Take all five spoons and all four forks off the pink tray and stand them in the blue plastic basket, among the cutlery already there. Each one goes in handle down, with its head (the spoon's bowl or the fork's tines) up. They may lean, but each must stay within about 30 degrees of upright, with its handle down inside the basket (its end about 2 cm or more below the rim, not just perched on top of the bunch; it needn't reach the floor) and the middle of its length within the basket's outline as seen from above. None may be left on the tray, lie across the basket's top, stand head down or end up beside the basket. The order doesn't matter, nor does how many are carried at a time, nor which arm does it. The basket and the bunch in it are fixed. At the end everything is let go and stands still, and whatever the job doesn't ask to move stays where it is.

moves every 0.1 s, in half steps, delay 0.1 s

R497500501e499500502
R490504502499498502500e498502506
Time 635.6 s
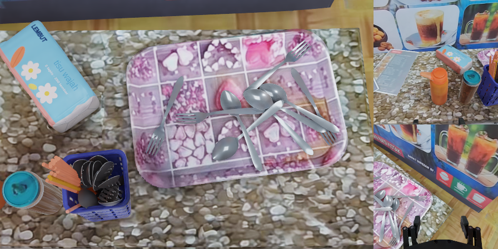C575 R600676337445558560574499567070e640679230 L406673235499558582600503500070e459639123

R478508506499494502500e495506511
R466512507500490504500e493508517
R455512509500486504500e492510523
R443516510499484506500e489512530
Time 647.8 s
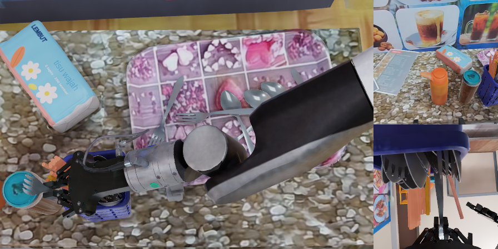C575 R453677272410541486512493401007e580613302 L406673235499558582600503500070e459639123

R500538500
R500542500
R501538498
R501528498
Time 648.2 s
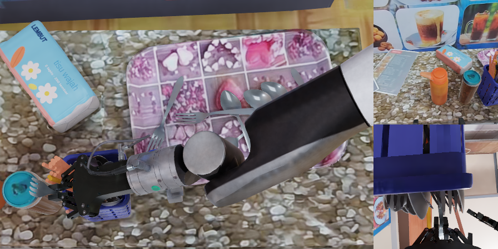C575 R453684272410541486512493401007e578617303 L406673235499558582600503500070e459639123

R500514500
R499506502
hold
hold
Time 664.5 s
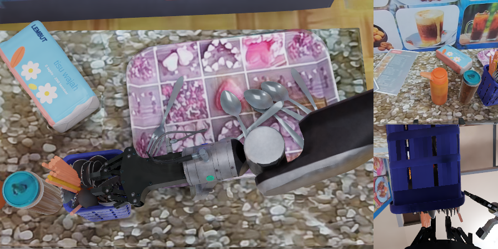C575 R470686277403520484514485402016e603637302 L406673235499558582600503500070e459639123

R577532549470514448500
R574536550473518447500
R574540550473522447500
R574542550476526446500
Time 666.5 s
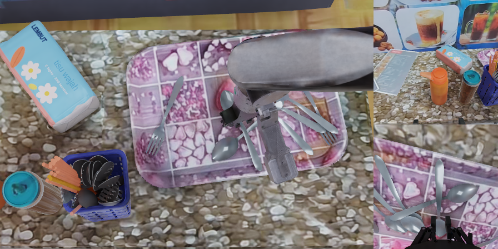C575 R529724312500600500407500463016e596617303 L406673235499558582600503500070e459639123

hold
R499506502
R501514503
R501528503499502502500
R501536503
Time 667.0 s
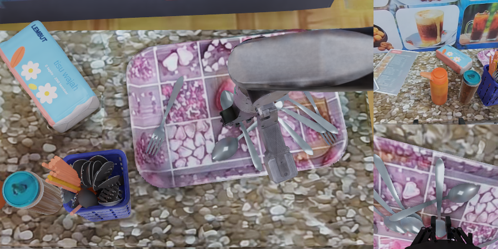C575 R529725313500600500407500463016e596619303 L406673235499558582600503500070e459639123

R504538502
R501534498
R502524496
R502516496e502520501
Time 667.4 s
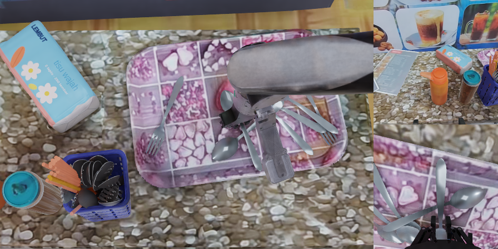C575 R530732314499600500407499464016e595622304 L406673235499558582600503500070e459639123

R500508500e504514502
hold
hold
hold
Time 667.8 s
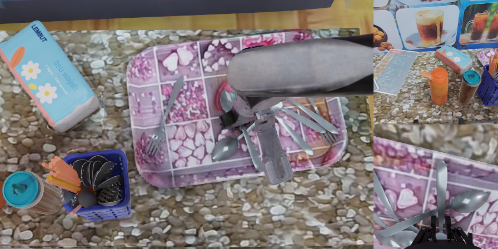C575 R530733313500600500407500464016e595624304 L406673235499558582600503500070e459639123

hold
R498500499500500500484
R498500499500500500484
R500500500500500500489
R500500500500500500489
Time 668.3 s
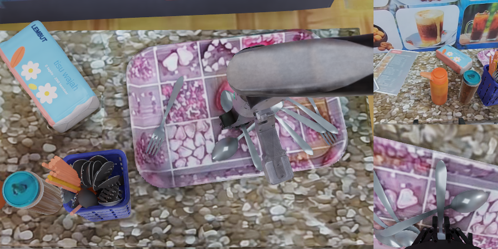C575 R530733313499600500407499464012e595624304 L406673235499558582600503500070e459639123

R500500500502500501489
hold
hold
R499494497
R499488497
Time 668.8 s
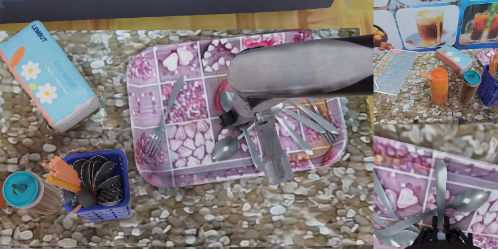C575 R530733313499600501407500464012e596624304 L406673235499558582600503500070e459639123

R498466499
R497448501
R478428495496488509490
R464416487493478517490
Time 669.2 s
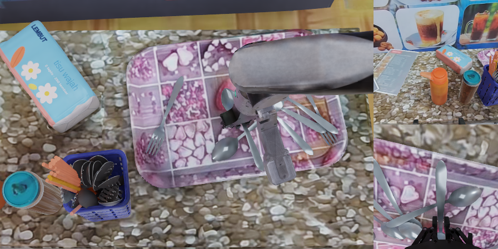C575 R529726312499600499407498462012e597621303 L406673235499558582600503500070e459639123

R439410476492466529490
R417408464490456539490
R406410455489448545490
R401412453491446551490
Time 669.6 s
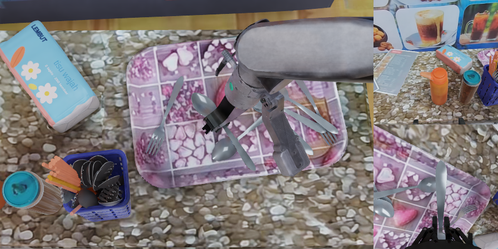C575 R515708305478597488425475439012e602618302 L406673235499558582600503500070e459639123

R401416451494448554490e515548505
R402418449495450557490
R402418444501452559490
R402418444504454561490
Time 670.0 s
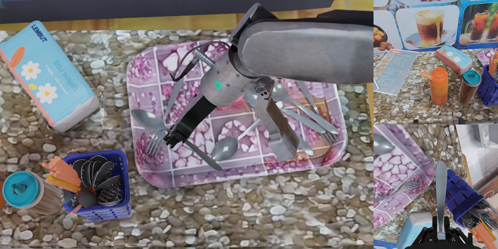C575 R494690295449581472469452418012e604626302 L406673235499558582600503500070e459639123

R401416442507458564490
R401418442509462565490e469522506
R402424440513464565490e462516507
R403432443518468564490
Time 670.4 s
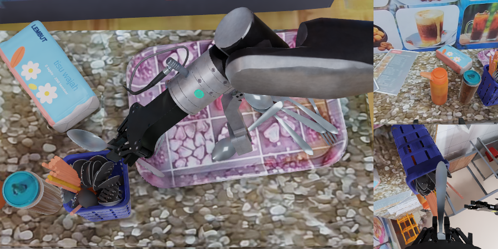C575 R473672285427554458519457412012e600635303 L406673235499558582600503500070e459639123

R414450447516476559490
R425466452514480554490
R448484464510486537490
R465496474506492522490
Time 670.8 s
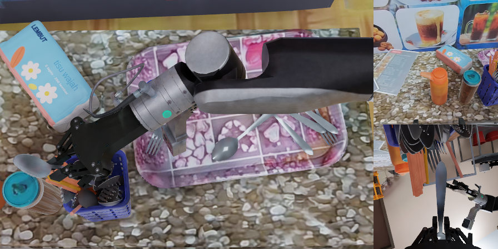C575 R457662276417527450546482413011e591640304 L406673235499558582600503500070e459639123

R483500488502498510490
R496502494
hold
hold
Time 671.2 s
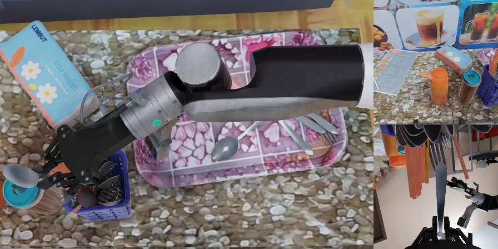C575 R454662274417522449549487414011e588643304 L406673235499558582600503500070e459639123

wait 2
R502506501497500501508
R506512502496498500500
R510524502
R510534502496500498500
R511540500
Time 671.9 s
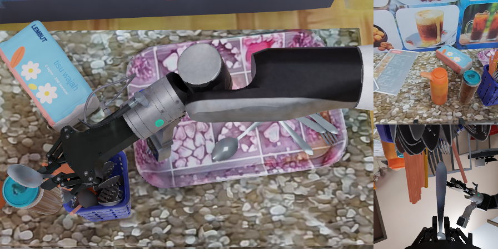C575 R455664274417521448550485415012e589645304 L406673235499558582600503500070e459639123

R509540500
R508536501
R507532499
R507530499
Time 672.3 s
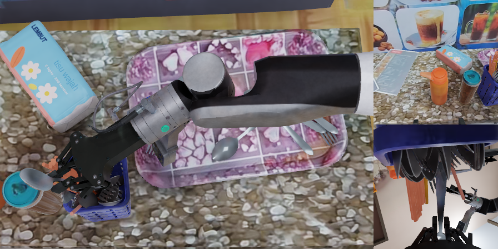C575 R456671273417520448550484415012e590647303 L406673235499558582600503500070e459639123

R509530500
R508530501
R508530501
R506524501
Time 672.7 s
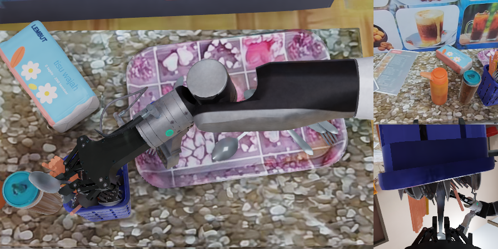C575 R457676273417520448550484415012e591649303 L406673235499558582600503500070e459639123

R504520500
R503510499
R503506499
hold
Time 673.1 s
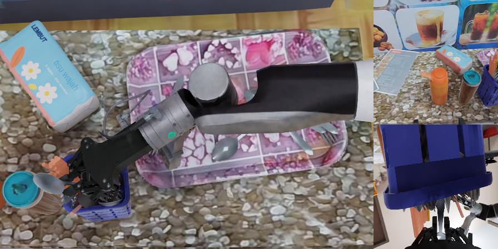C575 R458679274417520448550484415012e591651302 L406673235499558582600503500070e459639123

hold
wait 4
R500504500500500500514
R503508499500500500505
R504516500
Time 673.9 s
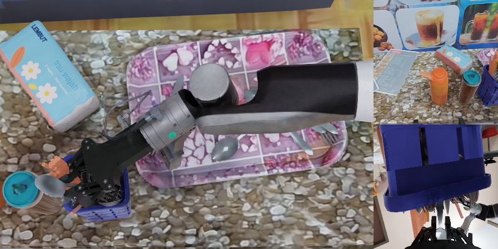C575 R458680273417520448550484415017e591651302 L406673235499558582600503500070e459639123

R504522500501502498500
R508522501
R512516503
R519506511
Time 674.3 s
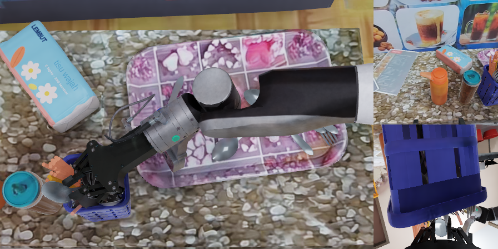C575 R460684274417521449549484414017e592652302 L406673235499558582600503500070e459639123

R528498516
R542496525508500492500
R550498530513500486500
R560506537520500474500
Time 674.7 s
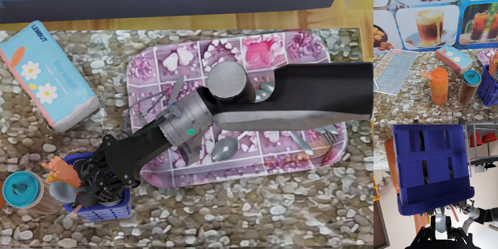C575 R466684277418526449549484414017e598649302 L406673235499558582600503500070e459639123

R566520539527500462500
R571530542537500455500
R573538543541498450500
R577542544542496448500
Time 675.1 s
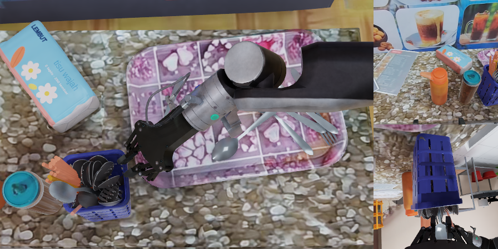C575 R481692285431559458545489411017e603637302 L406673235499558582600503500070e459639123

R579542543542494448500
R584548543539492449500
R588552544539490451500
R593556547536488452500e466434498
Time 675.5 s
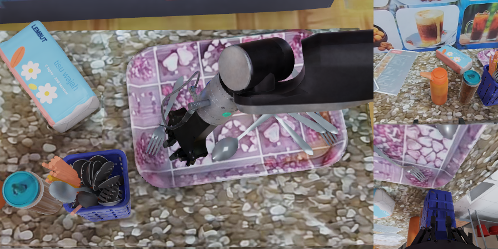C575 R499703294462590478546497411017e601624303 L406673235499558582600503500070e459639123

R595556548535486454500e459434495
R599558554532484457500
R600558550527482462500
R590554543521482468500
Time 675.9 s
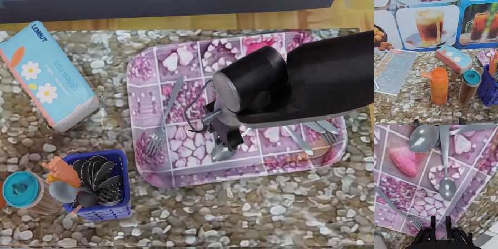C575 R520715305493600498555502416017e594614302 L406673235499558582600503500070e459639123

R578548536516484474500e462464492
R553532528510490482500e466468492
R536516522507492488500
R513506510504496495500
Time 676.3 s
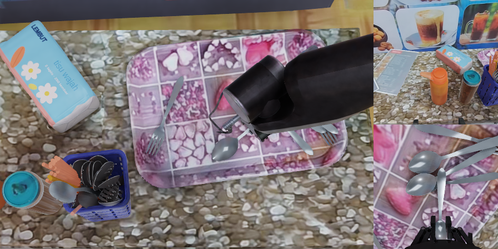C575 R534724311510599508563500422017e589609301 L406673235499558582600503500070e459639123

R503502503
hold
hold
R496508498
R494518498
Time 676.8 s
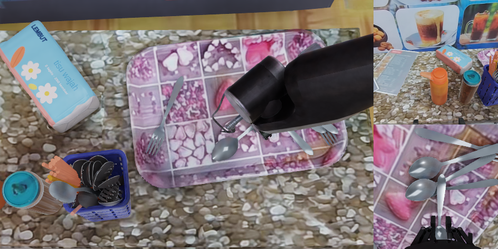C575 R535725312511599509563500423017e588609301 L406673235499558582600503500070e459639123

R495532496
R495542496500502500500
R498534495
R500524496
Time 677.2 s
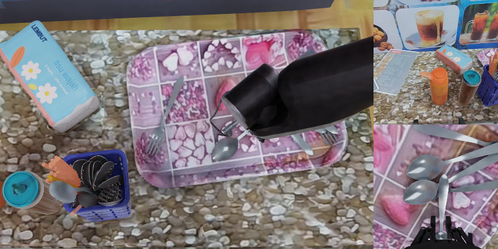C575 R535731312511599509563500422017e586613303 L406673235499558582600503500070e459639123

R498510499e489498500
R498504499e492494499
hold
hold
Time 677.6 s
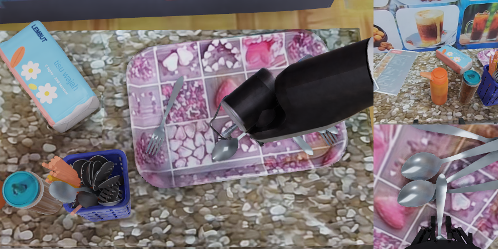C575 R535734311511599508563500422017e585614303 L406673235499558582600503500070e459639123

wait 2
R499502502
R499504502
R500508500
R501510498
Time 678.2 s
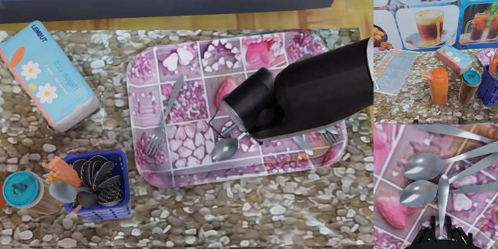C575 R534734312511599509563500422017e584614303 L406673235499558582600503500070e459639123

R501510498
R501508498499502502500
R501506498
R502504496
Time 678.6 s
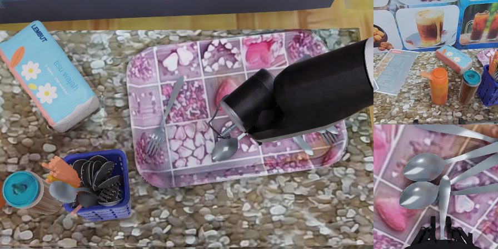C575 R534735312510599509562501422017e584615303 L406673235499558582600503500070e459639123

R500500500
hold
hold
hold
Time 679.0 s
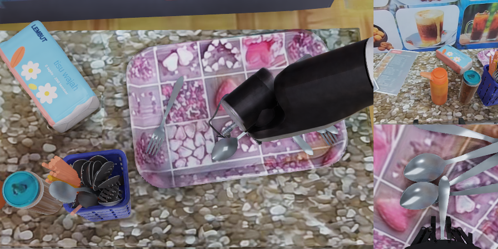C575 R534735312510599509562501422016e585615303 L406673235499558582600503500070e459639123

hold
R501502498500500500484
R501502498500500500484
R501502498500500500492
R500502500500500500492
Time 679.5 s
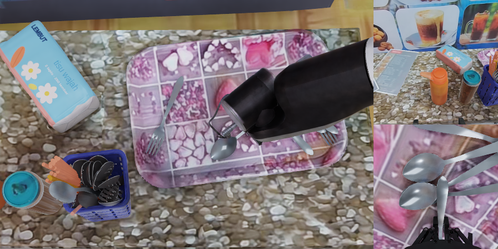C575 R534735312510599509562501422009e585615303 L406673235499558582600503500070e459639123

R500498500500500500492
R500492500
R500470500
R498452499
R480432496494500508492
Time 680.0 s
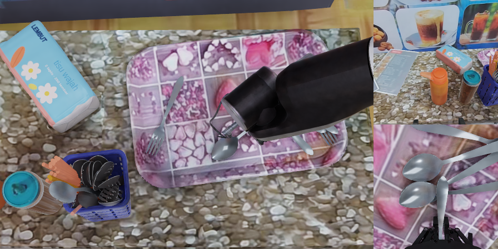C575 R535732311511599509562500422009e586613303 L406673235499558582600503500070e459639123

R465420489487500516492
R441412481477502529492
R419412471466504538492
R405414468460506542492
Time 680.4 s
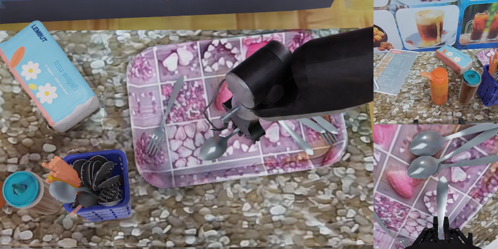C575 R526717306496600493562497422009e593607300 L406673235499558582600503500070e459639123

R400416463457506544492
R399418461453504547492
R400420459453504547492
R400422459454504546492
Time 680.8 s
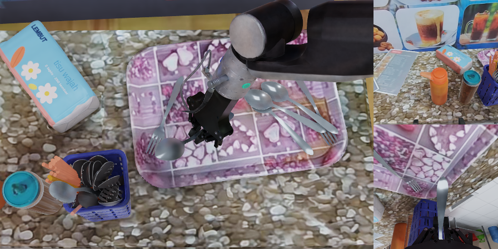C575 R505699298464586463562492422009e598612301 L406673235499558582600503500070e459639123

R401422457452504545492
R401424457450502544492
R401426453450500544492
R399428452450500544492
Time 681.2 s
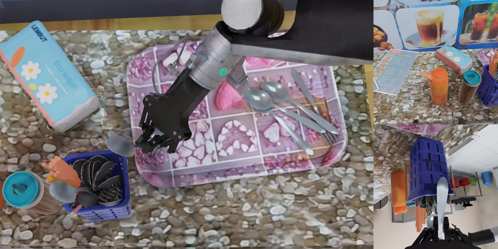C575 R484681289440551439564486424009e595623304 L406673235499558582600503500070e459639123

R400430450450500544492e439568506
R409446454455500539492e435570500
R419460456459500534492
R442476468470500524492
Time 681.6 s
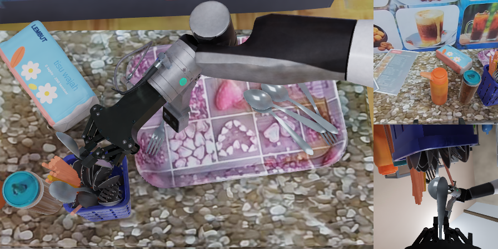C575 R464667281430508430568482429009e584636305 L406673235499558582600503500070e459639123

R461490474480498515492
R481494489492500509492
R494500493
R498498499
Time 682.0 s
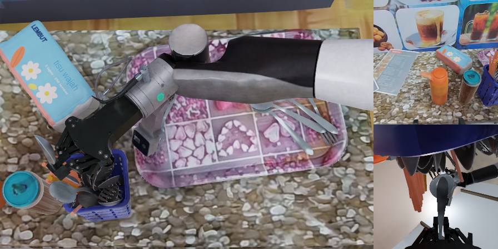C575 R458665277430493429571481432009e577644303 L406673235499558582600503500070e459639123

hold
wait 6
R502506501498500499508
R504512502497500497500
R506524501
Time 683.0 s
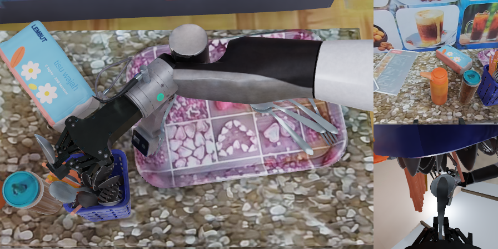C575 R457665277429492430570480432009e577645303 L406673235499558582600503500070e459639123

R509534500
R510540498
R509540495
R507536494
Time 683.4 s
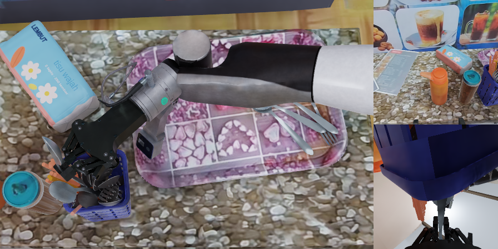C575 R459671277429492430570480432009e577648303 L406673235499558582600503500070e459639123

R507532494
R505530493
R505530493
R505530493
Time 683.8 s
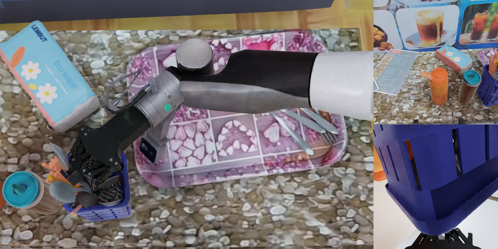C575 R460677276429492430570479432009e577650302 L406673235499558582600503500070e459639123

R507530494
R507528494
R504522495
R503518497499498497508
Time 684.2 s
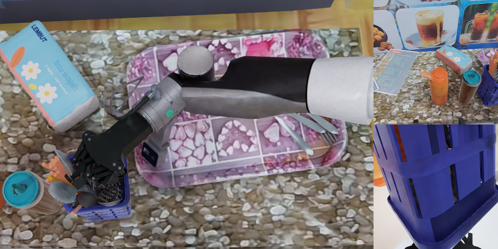C575 R460681276429492430570480432010e576653301 L406673235499558582600503500070e459639123

R504514500
R504512500
R504512500
R504512500
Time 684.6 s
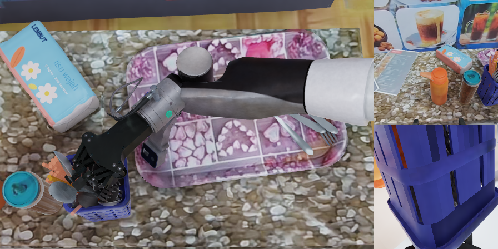C575 R460681275430491429571479432010e576653301 L406673235499558582600503500070e459639123

R504510500
R504510500
R504510500
R504510500
R504510500
R503510499501504498500
R503510499501508498500
R504510500503514497500
R504510502504518495500
R506508502504520495500
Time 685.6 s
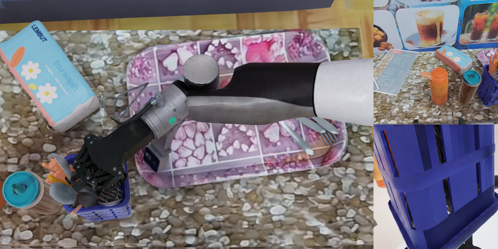C575 R460682275424493435565479427010e580653301 L406673235499558582600503500070e459639123

R506508502505520498500
R506500501503516499500
R502496501502512501500
R502496501
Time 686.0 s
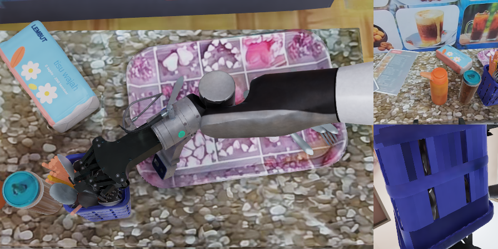C575 R460685275416496445554480418010e586651302 L406673235499558582600503500070e459639123

R502496501
R502496501
R500496500
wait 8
R499498502500500500514
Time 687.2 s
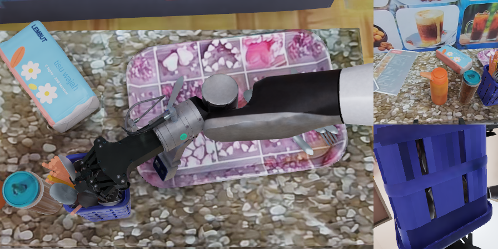C575 R461684275416496447553480418010e587651302 L406673235499558582600503500070e459639123

R501498503500500500508
hold
hold
R507500503
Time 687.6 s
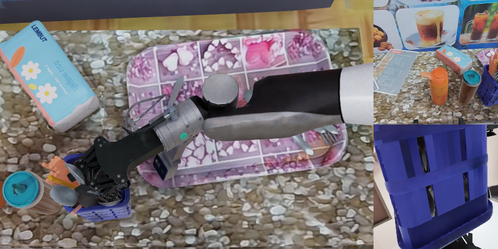C575 R461684276416496447553481417018e588651302 L406673235499558582600503500070e459639123

R512498507
R523494517
R531492524503500499500
R537494536515502491500
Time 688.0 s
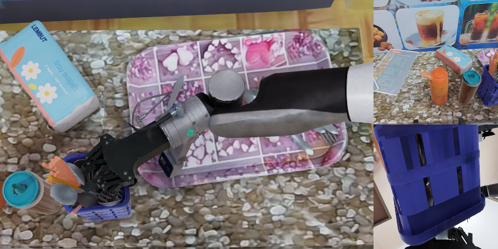C575 R464683277416496446554481418018e591649302 L406673235499558582600503500070e459639123

R540498539524502484500
R538504547540500478500
R534514547554500471500
R529518549559496469500
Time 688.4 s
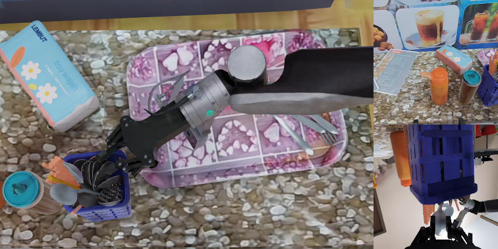C575 R472685285417520448552492415018e597639303 L406673235499558582600503500070e459639123

R528524547561492465500
R525536548562490463500
R525542543560484463500
R525552543556480461500
